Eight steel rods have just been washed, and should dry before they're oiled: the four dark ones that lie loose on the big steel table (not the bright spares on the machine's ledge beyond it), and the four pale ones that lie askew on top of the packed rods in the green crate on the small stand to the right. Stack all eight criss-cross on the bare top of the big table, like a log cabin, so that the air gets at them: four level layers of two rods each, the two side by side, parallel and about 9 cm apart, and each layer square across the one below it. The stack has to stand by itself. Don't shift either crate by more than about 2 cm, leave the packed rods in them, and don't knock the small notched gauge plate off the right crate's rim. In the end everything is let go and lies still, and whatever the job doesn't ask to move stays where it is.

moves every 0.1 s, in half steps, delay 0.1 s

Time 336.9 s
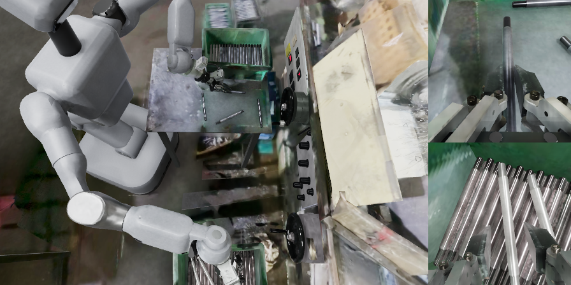C569 R520756217526590466412508453037e413685268 L521768415577563490489498401012e467671499

R498512501e500488500 L430480453489542501490
R501506502e500484500 L424486460490546502490
R497498495 L421486464493548503490
R501496497 L422486474495546503490
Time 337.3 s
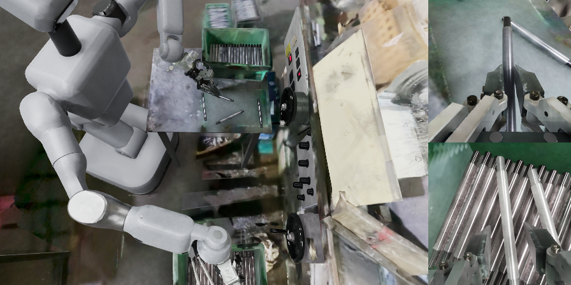C569 R520758217526591466412507452037e414684268 L506764405568562461457491410012e448675514

L421482477494546501490
L421482491496544502490
L423480500496542502490
L425480510496542500490
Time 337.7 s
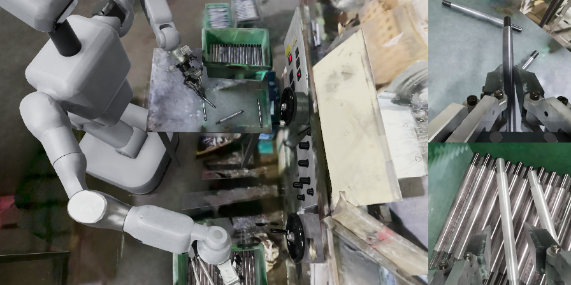C569 R520758217526590466412507452037e414684268 L488762401548562438428488432012e414690526

L425484519500540500490
L429494527503532501490
L430496526503528501490
L449512513501518502490
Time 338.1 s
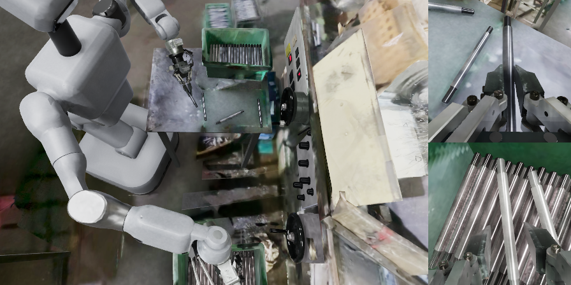C569 R520758217526590466412507452037e414684268 L471759404528562427412487455012e393692526

L469524504498510501490
L483524497
L497520497e524488504
Re500490500 L501510497e520490504
